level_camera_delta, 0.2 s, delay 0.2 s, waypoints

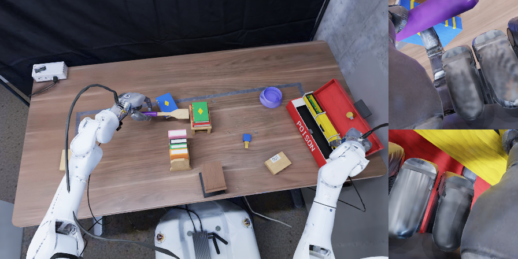R 567 964 407, -3 100 9, -95 0 -32, 28, tips -52 -146 239, -49 -184 239, -25 -147 137, -3 -149 134, 15 -155 126. L -179 930 522, 22 98 2, -14 1 99, 14, tips -67 155 224, -70 181 226, -35 153 129, -16 156 127, 5 164 120. Camera 1038, 0 90 44, 100 0 0

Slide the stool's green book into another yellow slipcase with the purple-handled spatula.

R502473502501500500472t500500500i500500500 L500500500501500501486t500499500i500499500
